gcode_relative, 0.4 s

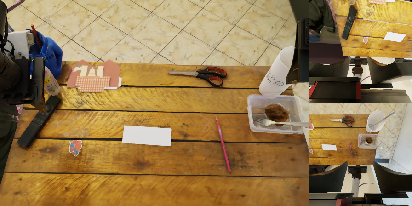R 274 -308 308, 47 1 -88, -1 -100 -1, 87. L 263 265 205, 19 -1 -98, 8 -100 3, 59. Camera 12 0 698, 47 -2 -88, -1 -100 1

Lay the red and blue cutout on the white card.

T2 G91 G1 X-5.4 Y-19.1 Z-53.7 A-0.3 B4.8 C1.5 S54.2
